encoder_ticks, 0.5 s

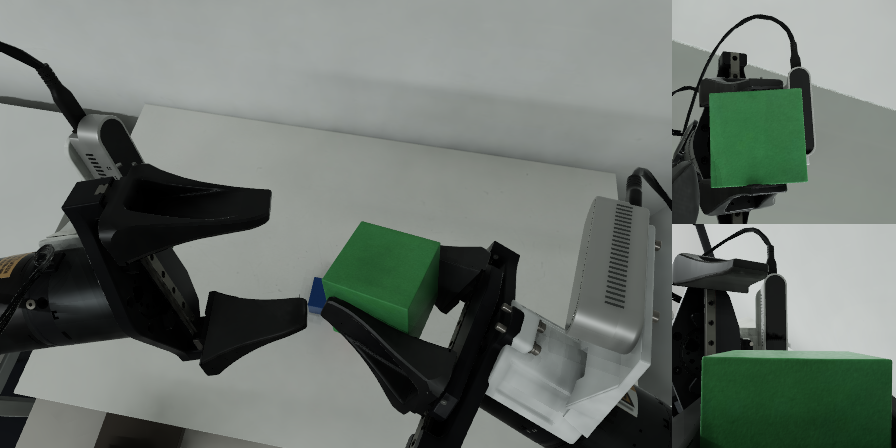R joints 23 66 -74 89 45 -64, 221 -20 498, 35 93 9, 91 -32 -27, 48. L joints -15 66 -77 -90 58 -36, 216 40 511, 28 -95 11, 31 20 93, 87. Camera 144 -14 749, 41 7 -91, 18 -98 0
2314,2798,1207,3057,2562,1319,48,1875,2800,1169,1022,2703,1634,87

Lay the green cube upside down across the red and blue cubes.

2309,2968,1115,2745,2711,1327,6,1910,2775,1194,1012,2753,1616,89
